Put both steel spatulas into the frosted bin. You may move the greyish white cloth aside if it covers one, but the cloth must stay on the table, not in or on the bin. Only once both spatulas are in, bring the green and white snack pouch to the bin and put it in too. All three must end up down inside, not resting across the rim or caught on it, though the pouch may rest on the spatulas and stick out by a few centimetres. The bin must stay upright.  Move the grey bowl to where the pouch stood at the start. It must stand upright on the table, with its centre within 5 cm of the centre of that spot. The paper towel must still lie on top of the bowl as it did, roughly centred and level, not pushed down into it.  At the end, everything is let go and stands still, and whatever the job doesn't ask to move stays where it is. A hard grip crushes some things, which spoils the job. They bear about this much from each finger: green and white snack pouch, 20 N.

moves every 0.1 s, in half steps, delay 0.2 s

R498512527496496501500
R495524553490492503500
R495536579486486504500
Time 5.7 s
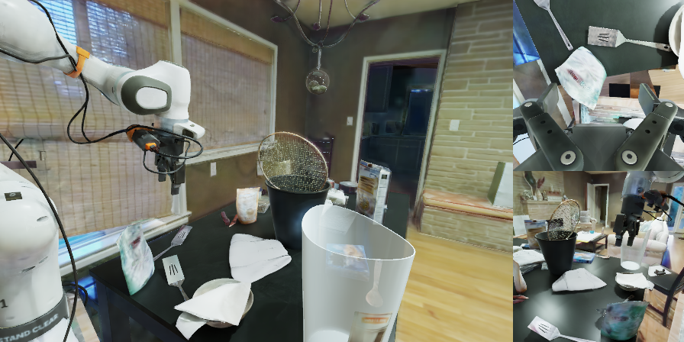C512 R429558431484598515566522428090e365470331

R501530577488490504500
R504532586487490506500
R505534592487490506500
R504534600485488506500
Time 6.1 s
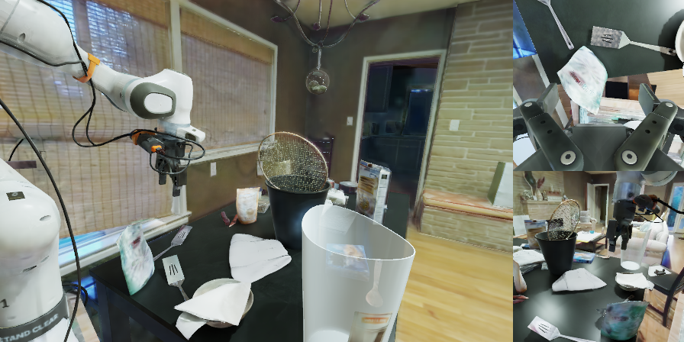C512 R427562438483598510570519431090e370467338

R504528584488492504500
R504530586486492504500
R506532588484490502500
R507534596484488500500
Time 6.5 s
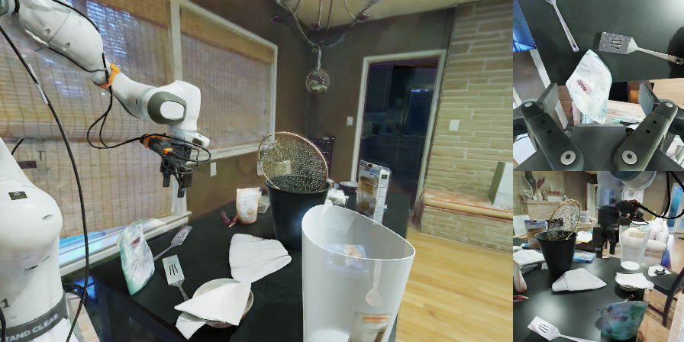C512 R426567449480598503573517434090e380463350

R507526580486490500500
R505530582484490502500
R508530584482490502500
R505532592480488503500
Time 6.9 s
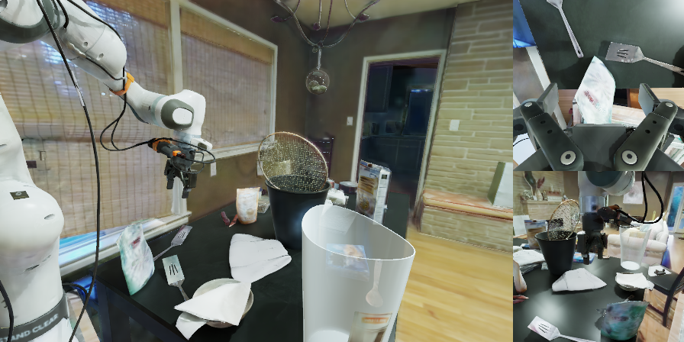C512 R426572460479598497577514438090e388463363

R505524576482492500500
R505526580482490500500
R505528582480490501500
R504530590480488501500
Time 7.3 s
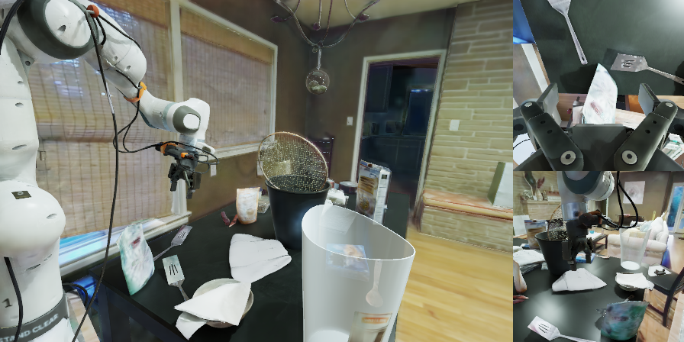C512 R425577471479597489580511442090e396466376

R507524576482492502500
R505528578482490502500
R505532582482490500500
R505534592482488500500
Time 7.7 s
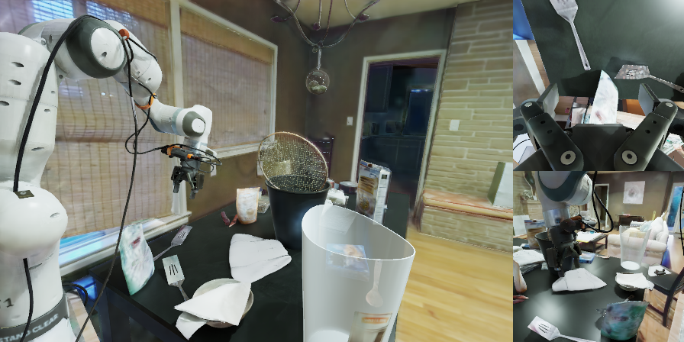C512 R425582481478596481584508446090e402472389

R505528576486492500500
R501534577486492500493
R501540577488490498493
R497544583488488498494
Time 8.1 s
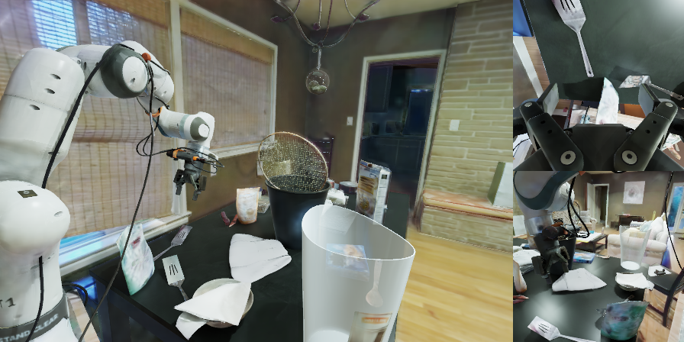C512 R424587492478594474587506451089e407480401

R499536569490492497500
R497542569490492497500
R498548571492492497500
R497554577492492497500
